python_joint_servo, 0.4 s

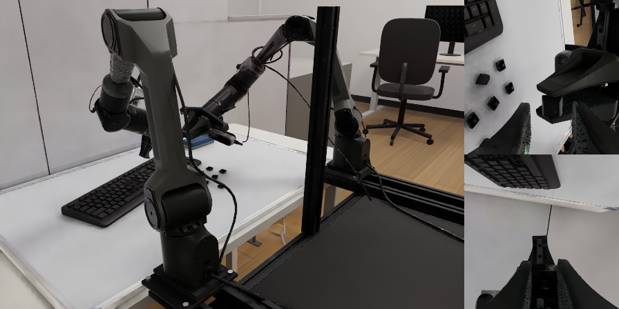R joints 18 113 -60 86 59 35, 318 -4 151, 0 91 -41, -99 -7 -15, 16. L joints -14 101 -49 -91 53 55, 321 43 171, 18 -88 -43, -11 -46 88, 26. Camera -427 667 480, 61 -70 -36, -75 -66 0
right.servo_j([0.313, 1.968, -1.049, 1.504, 1.038, 0.613])
right.gripper.move(0.016)
left.servo_j([-0.249, 1.758, -0.859, -1.590, 0.926, 0.964])
left.gripper.move(0.026)

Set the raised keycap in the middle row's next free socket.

right.servo_j([0.313, 1.974, -1.059, 1.531, 1.070, 0.609])
right.gripper.move(0.009)
left.servo_j([-0.259, 1.747, -0.847, -1.597, 0.945, 0.967])
left.gripper.move(0.027)
